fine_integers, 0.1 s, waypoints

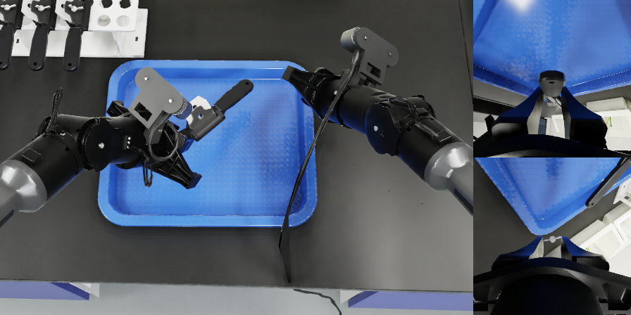R 391 -110 100, 59 34 -74, 20 82 54, 23. L 311 87 94, 41 -46 -79, 69 72 -7, 23. Camera -3 0 846, 35 0 -94, 1 -100 0
39095,-11039,10023,4943,24581,6491,2258,31083,8693,9442,9080,23538,-4038,2328

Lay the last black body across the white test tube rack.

38699,-8093,13881,6702,24632,8328,1192,34541,5849,12388,10688,21937,-5087,0
